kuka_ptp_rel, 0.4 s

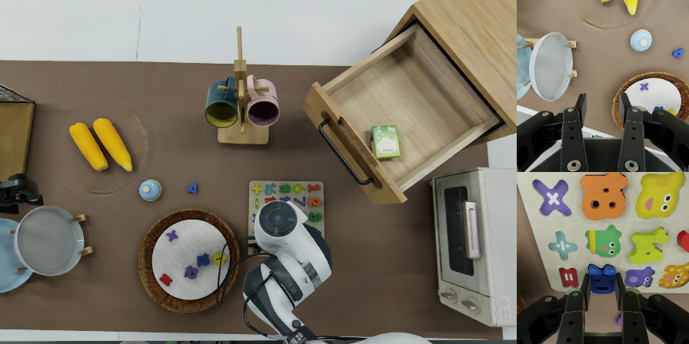R joints 11 16 26 -122 4 123 35, 386 -51 22, -26 0 -97, 1 -100 0, 30. L joints 0 -4 -2 -93 1 82 -20, 495 408 352, -11 1 -99, 35 -94 -4, 40. Camera 481 -15 859, 15 0 -99, 1 -100 0

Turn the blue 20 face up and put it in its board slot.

R: PTP_REL {A1 -0.01, A2 0.04, A3 -0.04, A4 0.05, A5 0.15, A6 -0.06, A7 0.26}
R: GRIP(45.3)
L: PTP_REL {A1 0.00, A2 0.00, A3 0.00, A4 0.00, A5 0.00, A6 0.23, A7 0.00}
L: GRIP(40.3)
